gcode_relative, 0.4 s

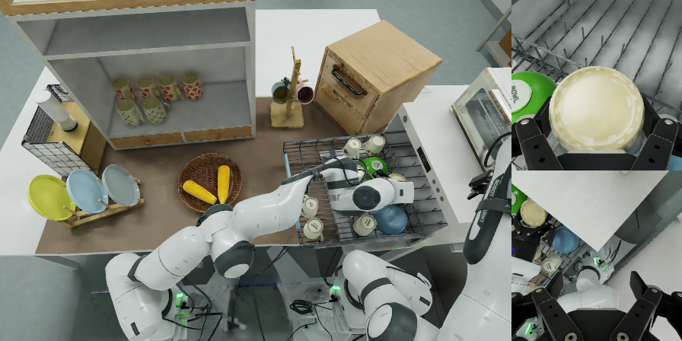R 137 -585 431, -1 0 -100, -73 -68 1, 88. L 332 -523 180, 41 -65 -64, -85 -52 -1, 80. Camera -89 18 1090, 49 -2 -87, -5 -100 0

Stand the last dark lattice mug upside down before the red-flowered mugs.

T1 G91 G1 X0.0 Y0.0 Z0.0 A0.0 B0.0 C0.0 S88.0
T2 G91 G1 X0.0 Y-0.5 Z28.1 A0.0 B0.0 C0.0 S39.4
